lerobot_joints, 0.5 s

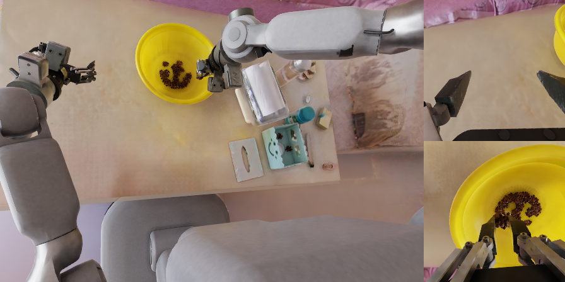R joints -143 -79 70 83 -17 16 -34, 508 -41 133, 18 3 -98, -16 99 0, 21. L joints 65 -78 -48 -93 11 28 43, 532 321 133, 77 -25 -59, -31 -95 1, 88. Camera 151 200 850, 17 -34 -92, -7 -94 33
{"right_j1.pos": -142.6, "right_j2.pos": -79.0, "right_j3.pos": 69.7, "right_j4.pos": 83.2, "right_j5.pos": -16.9, "right_j6.pos": 15.8, "right_j7.pos": -34.3, "right_grip.pos": 23, "left_j1.pos": 64.6, "left_j2.pos": -78.3, "left_j3.pos": -48.1, "left_j4.pos": -92.7, "left_j5.pos": 11.0, "left_j6.pos": 27.9, "left_j7.pos": 42.6, "left_grip.pos": 100}

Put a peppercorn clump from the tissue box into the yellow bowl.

{"right_j1.pos": -152.3, "right_j2.pos": -82.2, "right_j3.pos": 74.4, "right_j4.pos": 71.2, "right_j5.pos": -22.1, "right_j6.pos": 17.8, "right_j7.pos": -35.6, "right_grip.pos": 0, "left_j1.pos": 64.6, "left_j2.pos": -78.3, "left_j3.pos": -48.1, "left_j4.pos": -92.7, "left_j5.pos": 11.0, "left_j6.pos": 27.9, "left_j7.pos": 42.6, "left_grip.pos": 100}
